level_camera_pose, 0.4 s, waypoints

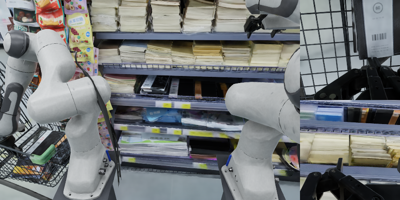R 431 312 845, 6 86 51, -100 2 9, 88. L -746 890 748, 14 99 1, 90 -13 -41, 4. Camera 732, -3 58 81, 100 5 0
R608578461506586551400502509088 L314723437514599501590487459004

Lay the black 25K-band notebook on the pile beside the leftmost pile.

L315723445515599501589487457017
